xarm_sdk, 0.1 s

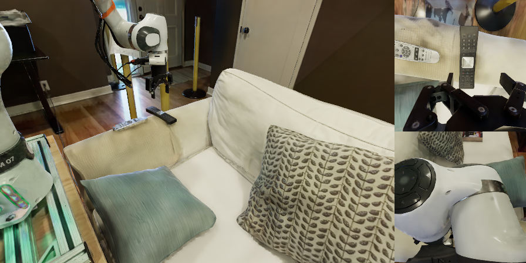R 569 293 450, 1 1 -100, 98 18 1, 83. Camera 114 -491 843, 56 61 -56, 76 -65 5
arm.set_servo_cartesian([568.9, 292.6, 449.9, 179.6, -0.5, 100.3])
arm.set_gripper_position(834)

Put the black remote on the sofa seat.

arm.set_servo_cartesian([572.6, 291.3, 444.0, 180.1, 0.0, 99.7])
arm.set_gripper_position(835)
